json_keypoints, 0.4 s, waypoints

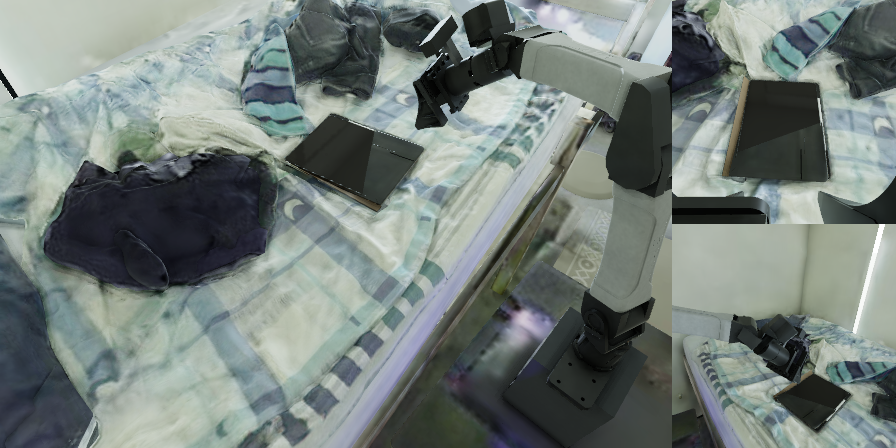R 480 -138 235, 75 13 -65, 23 -97 6, 74. Camera 85 515 774, 46 -45 -77, -71 -70 -2
{"arm": {"points": [389.8, -153.5, 312.6, 469.0, -91.9, 231.7, 490.2, -183.3, 237.5]}}

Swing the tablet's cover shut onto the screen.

{"arm": {"points": [388.5, -153.1, 315.8, 468.1, -91.0, 235.8, 489.4, -181.9, 241.3]}}
